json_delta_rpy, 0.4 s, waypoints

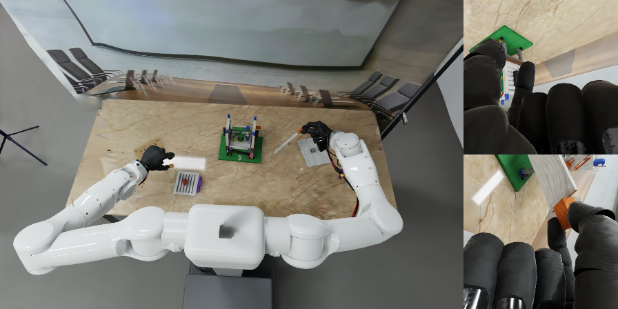R 534 -306 248, 32 95 2, -64 20 74, 14, tips 13 -133 184, 13 -157 185, -3 -130 114, 11 -124 105, 25 -126 96. L 350 269 240, 8 -45 -89, 97 -17 17, 26, tips -15 140 200, -14 163 188, -25 138 99, -4 131 97, 12 130 94. Camera -166 -34 1308, 47 3 -88, 5 -100 -1

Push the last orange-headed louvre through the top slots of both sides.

{"right": {"position": {"x": 22.3, "y": 8.6, "z": -22.1}, "rotation": {"roll": 18.3, "pitch": 5.0, "yaw": -17.7}, "grip": 0.00, "thumb": {"thumb_x": -0.2, "thumb_y": 0.0, "thumb_z": 0.1}, "index": {"index_x": -0.1, "index_y": -0.3, "index_z": 0.2}, "little": {"little_x": -0.1, "little_y": 0.0, "little_z": -0.1}}, "left": {"position": {"x": -0.2, "y": 0.0, "z": -0.3}, "grip": 0.26, "thumb": {"thumb_x": 0.2, "thumb_y": 0.0, "thumb_z": 0.0}, "index": {"index_x": 0.0, "index_y": -0.1, "index_z": 0.0}}}
